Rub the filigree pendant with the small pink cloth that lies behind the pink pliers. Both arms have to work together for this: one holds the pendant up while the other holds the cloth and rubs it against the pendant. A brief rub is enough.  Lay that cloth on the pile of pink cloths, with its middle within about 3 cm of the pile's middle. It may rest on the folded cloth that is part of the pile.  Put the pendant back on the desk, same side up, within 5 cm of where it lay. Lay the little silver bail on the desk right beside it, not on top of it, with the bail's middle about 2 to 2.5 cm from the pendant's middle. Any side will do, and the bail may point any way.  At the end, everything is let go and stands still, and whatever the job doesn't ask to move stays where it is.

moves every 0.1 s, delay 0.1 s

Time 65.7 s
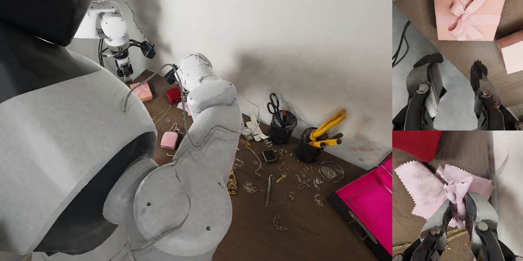C554 R497705437502592540569470566016e508611342 L432690450500600500538500407033e367600414

hold
R500500500500500500535
R500500500500500500535
R500499500500500500525
R500499500500500500507
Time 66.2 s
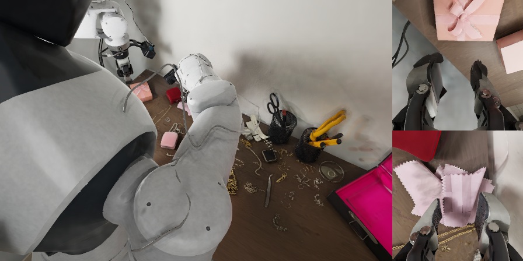C554 R497705437502592540569470566046e508611342 L432690450500600500537500407033e367600414

R503492496
R506484492
R508475479
R507472468500499500500
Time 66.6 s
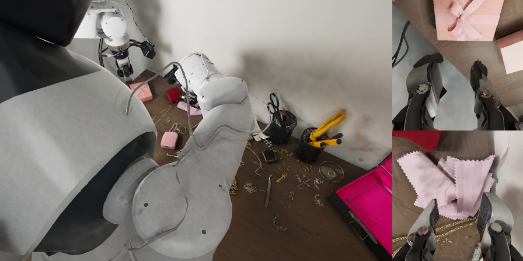C554 R498702433502592539569470566050e515607340 L432690450500600500538500407033e367600414

R505475453495490499500e552478477
R502479444492483497500e546480474
R500485440490481497500
R498489439490479497500
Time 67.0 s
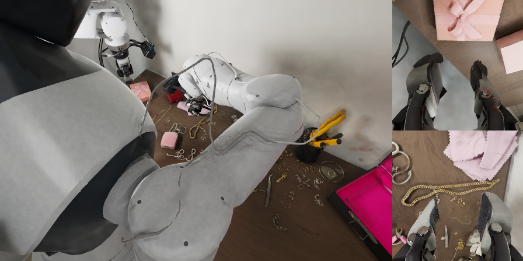C554 R500694413499595531556475579050e535598332 L432690450500600500538500407033e367600414

R499495439490479496500
R498498438489479496500
R495502440489480496500e516498483
R495504442490481496500e514503484
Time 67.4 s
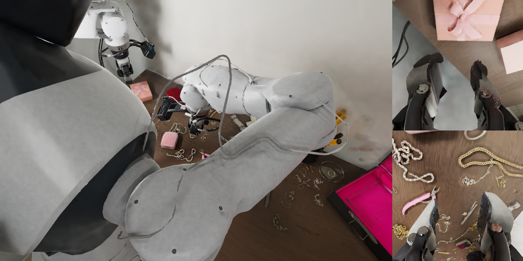C554 R498692387497599515528486595050e543591325 L432690450500600500538500407033e367600414

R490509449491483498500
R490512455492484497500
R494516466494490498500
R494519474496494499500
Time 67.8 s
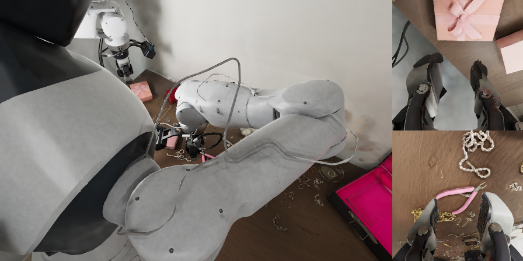C554 R495696368500600503505497600050e546593322 L432690450500600500538500407033e367600414

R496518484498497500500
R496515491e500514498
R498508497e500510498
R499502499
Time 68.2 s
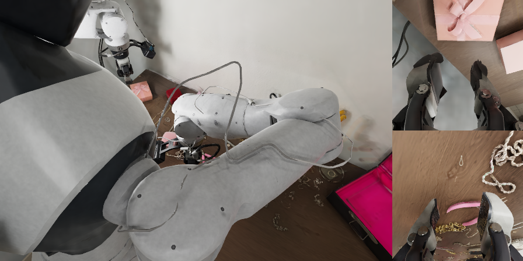C554 R494703362500600500500500600050e546596322 L432690450500600500538500407033e367600414

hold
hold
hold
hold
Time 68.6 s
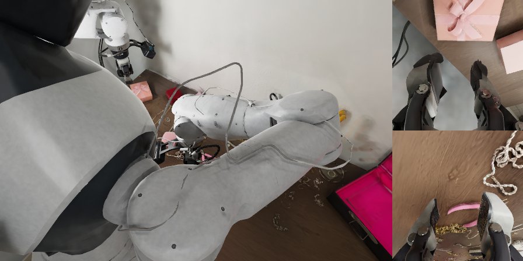C554 R494703362500600500500500600050e546597321 L432690450500600500538500407033e367600414

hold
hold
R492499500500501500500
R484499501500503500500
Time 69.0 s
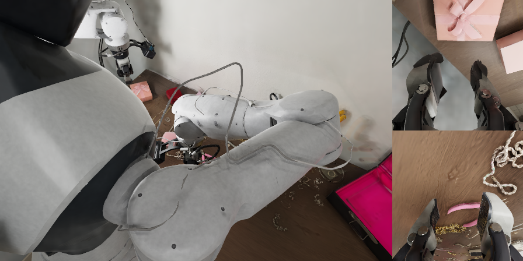C554 R494703362500600500501500600050e546598322 L432690450500600500538500407033e367600414

R471499501500505500500
R464500501500507500500
R461502501500507501500
R463503500500507501500
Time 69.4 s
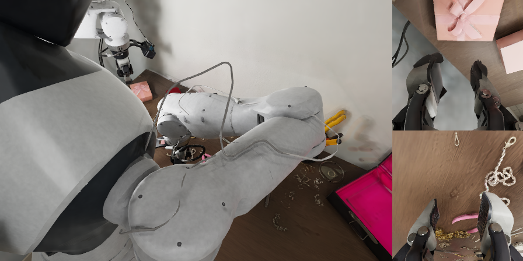C554 R483703363501600500510500599050e541601326 L432690450500600500538500407033e367600414

R468504500500506500500e483518510
R472505500500505500500e484517508
R479505500500503501500
R485503500
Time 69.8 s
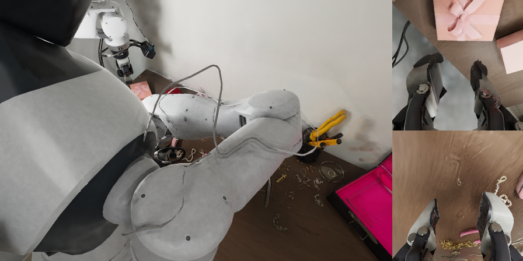C554 R471704363501600500519500598050e534606331 L432690450500600500538500407033e367600414

R492502500
R496501500
hold
hold
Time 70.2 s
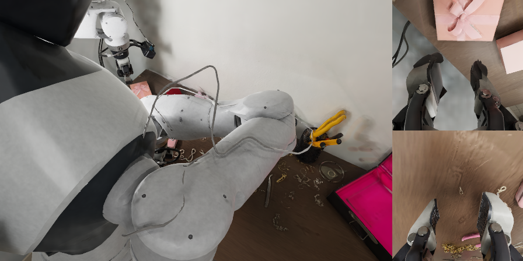C554 R469705363500600500519500598050e532608332 L432690450500600500538500407033e367600414

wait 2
R501501501500497500466
R504503501501494500466
R505503501501495500478
R505504500501494499495
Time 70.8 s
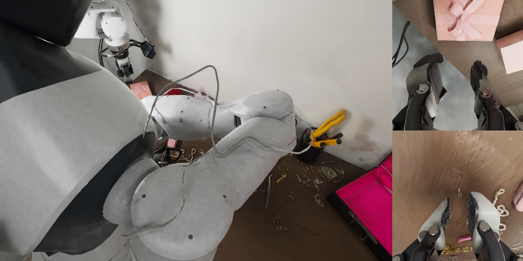C554 R469706363500600501514499599019e532608332 L432690450500600500538500407033e367600414

R504506501501492499500
R503504500501494499500
R503504501501496500500
R502506501501495500500
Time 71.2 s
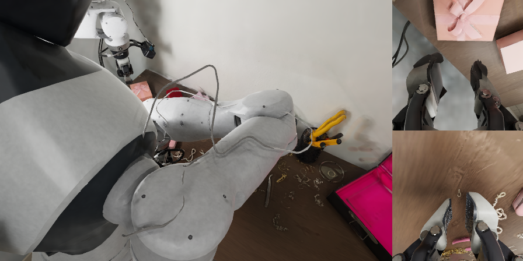C554 R470707363500600502506498600016e532607332 L432690450500600500538500407033e367600414

R502505500
R501504500
R500504499
R501505499
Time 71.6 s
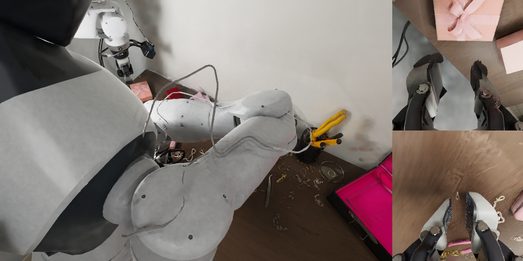C554 R470709364500600503502497600016e532608332 L432690450500600500538500407033e367600414

R500505499
R500504499
R500504499
R501505499
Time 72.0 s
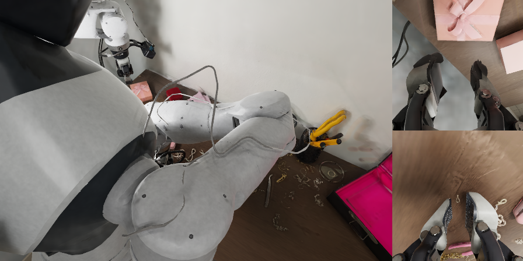C554 R470710364500600503502497600016e532608332 L432690450500600500538500407033e367600414

R500505499
R500500500
hold
R500500500
hold
R500500500500500500495
R500500500500500500495
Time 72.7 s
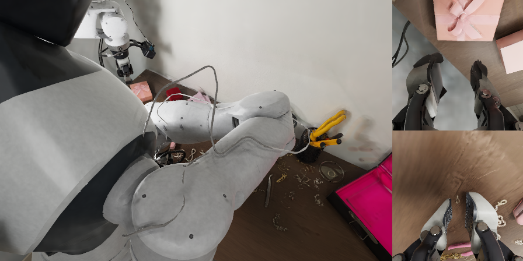C554 R470710364500600503502497600015e531608332 L432690450500600500538500407033e367600414

R500501500500500500493
R500501500500500500494
R501501499500500500495
R500501499500500500495
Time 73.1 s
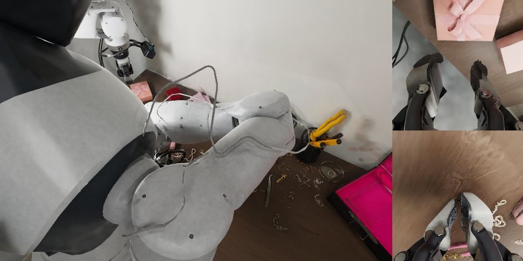C554 R470710364500600503502497600004e531608332 L432690450500600500538500407033e367600414

R500501499
R501502499
hold
R500501499500500500505
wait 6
R500492500
R500482502
R501474512501510500500
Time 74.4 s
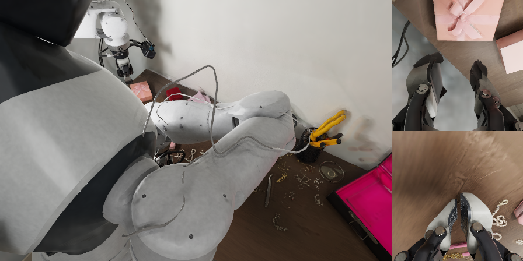C554 R470709363500600502502498600003e532608332 L432690450500600500538500407033e367600414

R501471518501520501500
R499475522501523501500
R500480525502524501500
R499484526502524501500
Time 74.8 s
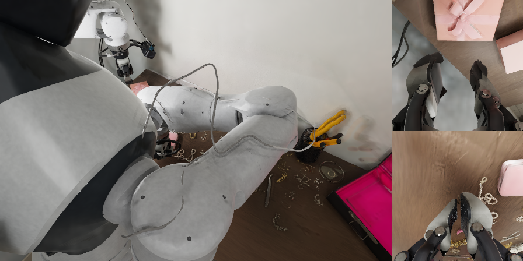C554 R470699370500600503529497596003e532605332 L432690450500600500538500407033e367600414

R497486525501524502500
R496490527501524502500
R497492528501524501500
R497495527501524501500e486497510
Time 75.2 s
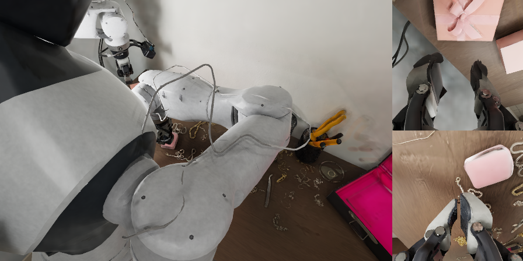C554 R470695380500600505561496579003e530606334 L432690450500600500538500407033e367600414

R496496527501524502500e486496510
R500498530501523501500
R499499530501524501500
R497503527501524502500
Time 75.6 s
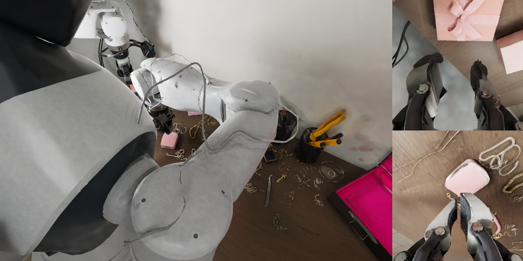C554 R469694392501600506585496552003e524607337 L432690450500600500538500407033e367600414

R496505526500524502500
R497509525500525502500
R496511525501524502500
R496515522501524502500
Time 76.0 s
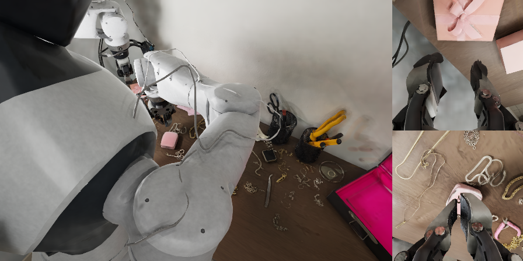C554 R469697403501600507598498519003e515611340 L432690450500600500538500407033e367600414

R496518520500524502500
R496522514499516501500
R497524511500508501500
R497520505500503501500
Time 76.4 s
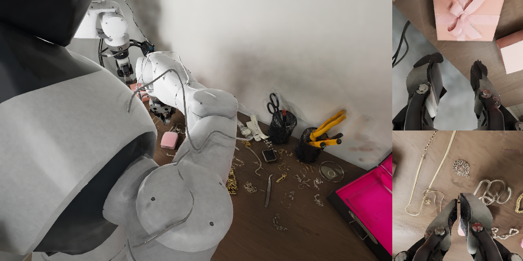C554 R468705410502600507600499492003e505616341 L432690450500600500538500407033e367600414

R499515501
R499507501
R500502500
hold
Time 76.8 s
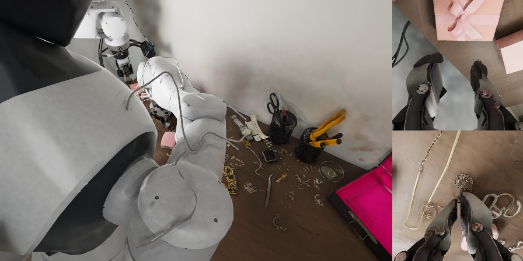C554 R468710411501600507599499490003e499619341 L432690450500600500538500407033e367600414

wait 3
R501500501
R501501502
R501500502
hold
hold
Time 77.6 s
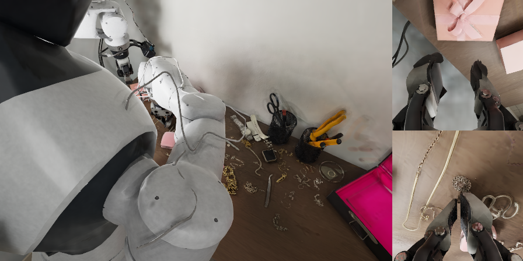C554 R469710412501600507599499490003e499619341 L432690450500600500538500407033e367600414

hold
hold
hold
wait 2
R500500500500500500525
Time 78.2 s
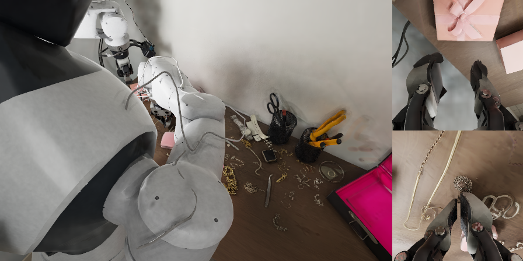C554 R468710412501600507599499490003e499619341 L432690450500600500538500407033e367600414

R500500500500500500525
R500500500500500500517
hold
R500491500
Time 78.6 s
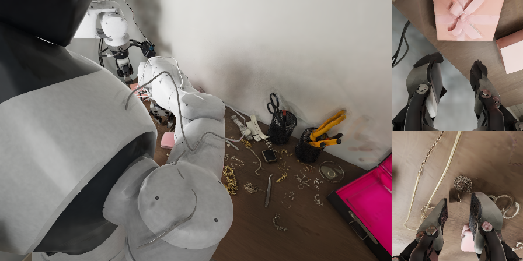C554 R468710412501600507599499490027e500618341 L432690450500600500538500407033e367600414

R500483500
R502477504510502498500
R504476506520505496500
R502476504523504496500
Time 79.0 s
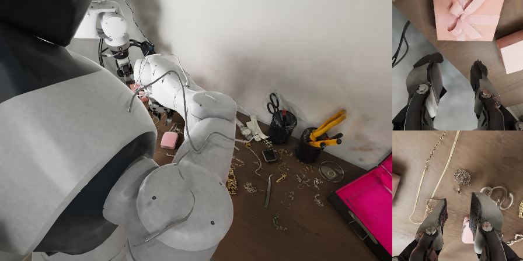C554 R468703413504599516599498486028e506618339 L432690450500600500538500407033e367600414

R500477503523503497500
R499479502523503497500e506558458
R500480501522504497500e486576445
R502479502525508497500e476576440
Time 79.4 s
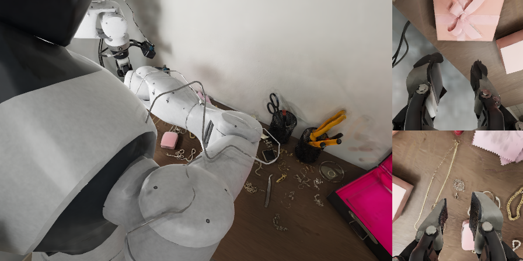C554 R469694416511588546599496483028e516627330 L432690450500600500538500407033e367600414

R506476502529510497500e472568438
R508477501526509498500e475551447
R505482498519507499500e480533461
R501494497508503500500
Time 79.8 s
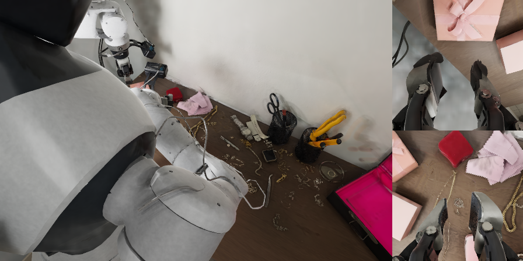C554 R471684419520567571597498474028e509646314 L432690450500600500538500407033e367600414

R500500498
R502501499
hold
hold
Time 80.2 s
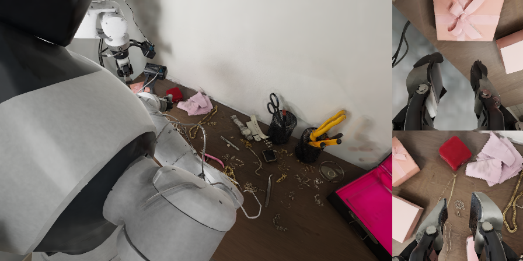C554 R470683418521564574596499473028e506649310 L432690450500600500538500407033e367600414

hold
hold
hold
hold
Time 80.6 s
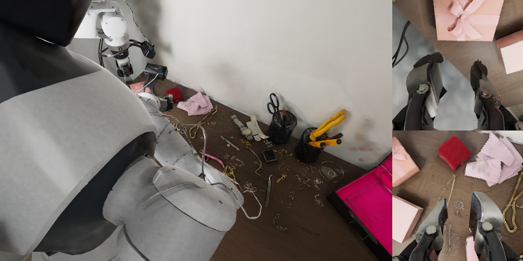C554 R471683418521564574596499473028e507650310 L432690450500600500538500407033e367600414

hold
hold
hold
hold
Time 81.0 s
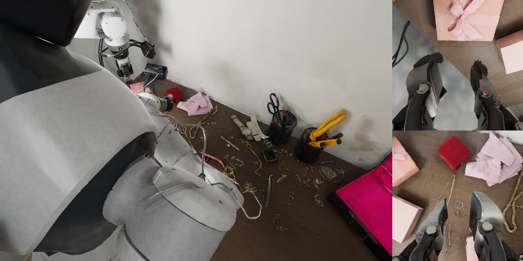C554 R471683418521564574596499473028e507650310 L432690450500600500538500407033e367600414

hold
hold
hold
hold
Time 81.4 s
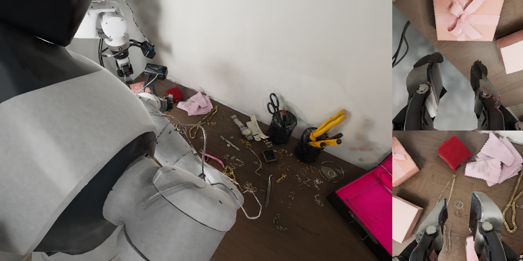C554 R471683418521564574596499473028e507650310 L432690450500600500538500407033e367600414

done
